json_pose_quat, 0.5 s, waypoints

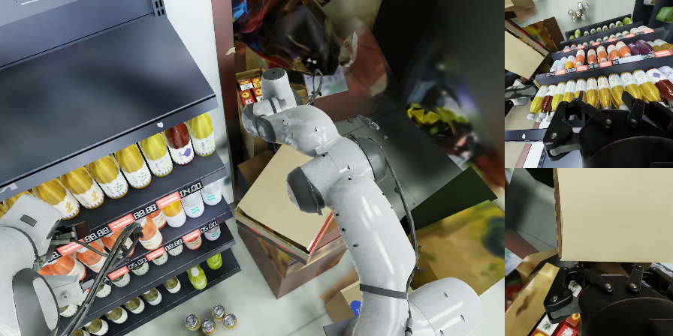R 711 -287 -574, -14 -10 -99, -66 76 1, 89. L 349 333 -76, 49 -1 -87, 1 100 0, 89. Camera -12 47 660, 47 -14 -87, -29 -96 0
{"right": {"position": [0.711, -0.287, -0.574], "rotation": [0.082, 0.349, -0.933, 0.023], "gripper": 0.089}, "left": {"position": [0.349, 0.333, -0.076], "rotation": [0.251, 0.006, 0.968, -0.002], "gripper": 0.089}}

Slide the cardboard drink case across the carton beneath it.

{"right": {"position": [0.701, -0.301, -0.582], "rotation": [0.096, 0.327, -0.940, 0.020], "gripper": 0.088}}
